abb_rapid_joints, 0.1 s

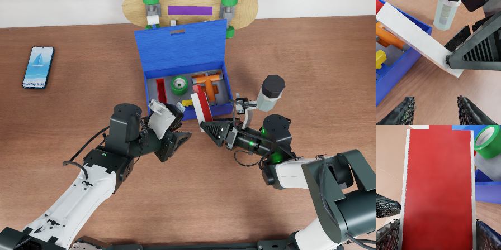R joints 15 100 24 60 -44 43, 330 -39 116, 49 85 -20, 43 -43 -79, 57. L joints -20 79 38 1 34 10, 303 35 146, 41 -75 -52, -79 -58 21, 38. Camera 23 20 891, 37 0 -93, -3 -100 -1
T_ROB_R: MoveAbsJ [14.6,99.9,24.3,59.7,-44.4,43.3], vmax, fine, tool0;
T_ROB_R: g_MoveTo 57.0;
T_ROB_L: MoveAbsJ [-20.3,78.6,37.9,1.1,33.7,10.4], vmax, fine, tool0;
T_ROB_L: g_MoveTo 38.3;

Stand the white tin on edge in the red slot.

T_ROB_R: MoveAbsJ [15.2,101.5,24.5,62.3,-41.1,48.7], vmax, fine, tool0;
T_ROB_R: g_MoveTo 16.4;
T_ROB_L: MoveAbsJ [-25.7,76.5,39.7,0.6,19.0,-8.7], vmax, fine, tool0;
T_ROB_L: g_MoveTo 42.9;
